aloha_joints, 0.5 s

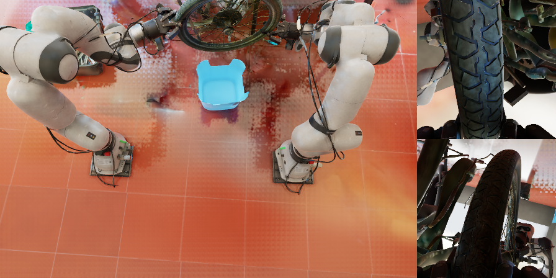R joints 5 33 -15 -115 93 85 18, 595 -287 223, 14 99 -4, -96 12 -25, 44. L joints -27 6 9 -142 -129 99 -15, 512 106 370, 36 -91 20, 90 39 19, 40. Camera -228 -28 1201, 23 0 -97, 4 -100 1
[-0.463, 0.097, 0.161, -2.471, -2.259, 1.721, -0.266, 0.45, 0.082, 0.577, -0.259, -2.009, 1.631, 1.487, 0.317, 0.49]

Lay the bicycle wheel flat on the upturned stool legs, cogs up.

[-0.463, 0.022, 0.172, -2.598, -2.173, 1.575, 0.030, 0.02, 0.068, 0.477, -0.255, -2.161, 1.666, 1.424, -0.011, 0.04]
